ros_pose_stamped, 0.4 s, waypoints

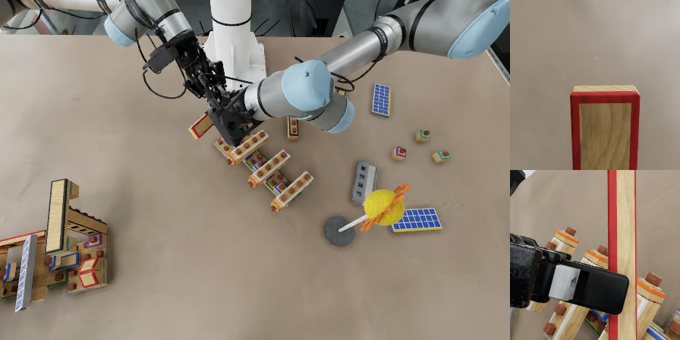R 346 -39 189, 53 49 -69, -17 -74 -65, 29. L 407 -52 203, -38 -60 -71, -53 -49 69, 31. Camera 800 5 697, -43 7 -90, 6 100 5
right_pose: {position: {x: 0.3457, y: -0.0394, z: 0.1891}, orientation: {x: -0.903, y: 0.177, z: -0.233, w: 0.315}}
right_gripper: {position: 0.0293}
left_pose: {position: {x: 0.4068, y: -0.0517, z: 0.2028}, orientation: {x: 0.859, y: -0.340, z: -0.070, w: 0.376}}
left_gripper: {position: 0.0311}

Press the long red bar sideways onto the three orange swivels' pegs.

right_pose: {position: {x: 0.3553, y: -0.0307, z: 0.1777}, orientation: {x: -0.903, y: 0.177, z: -0.233, w: 0.315}}
right_gripper: {position: 0.0291}
left_pose: {position: {x: 0.4067, y: -0.0517, z: 0.2027}, orientation: {x: 0.859, y: -0.341, z: -0.070, w: 0.376}}
left_gripper: {position: 0.0000}
